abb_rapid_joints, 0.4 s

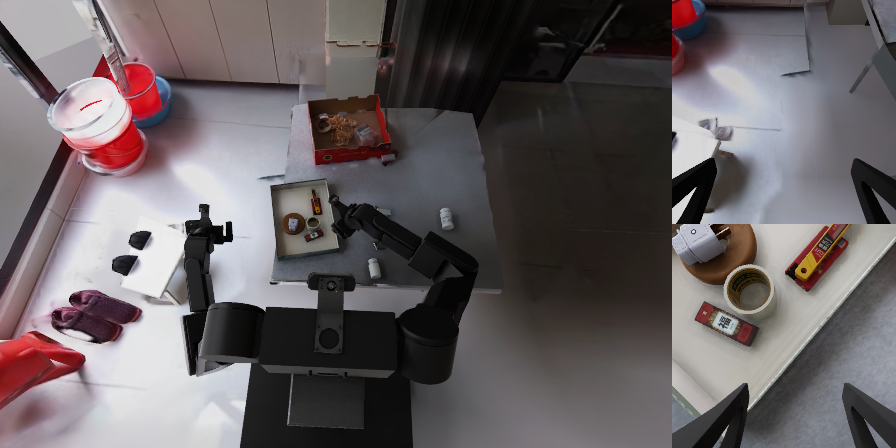R joints -48 24 67 -90 -53 -4 62, 468 -15 68, 28 41 -87, 80 -59 -2, 66. L joints 2 -23 20 102 26 -13 -59, 432 408 100, 78 3 -62, 2 -100 -3, 99. Camera -160 -11 1255, 47 1 -88, 4 -100 1
T_ROB_R: MoveAbsJ [-47.9,24.4,67.5,-89.9,-53.4,-3.5,61.8], vmax, fine, tool0;
T_ROB_R: g_MoveTo 66.2;
T_ROB_L: MoveAbsJ [1.6,-23.0,20.1,101.6,25.6,-13.0,-58.7], vmax, fine, tool0;
T_ROB_L: g_MoveTo 99.0;

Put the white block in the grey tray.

T_ROB_R: MoveAbsJ [-53.4,30.8,67.1,-78.0,-58.1,20.5,55.7], vmax, fine, tool0;
T_ROB_R: g_MoveTo 53.7;
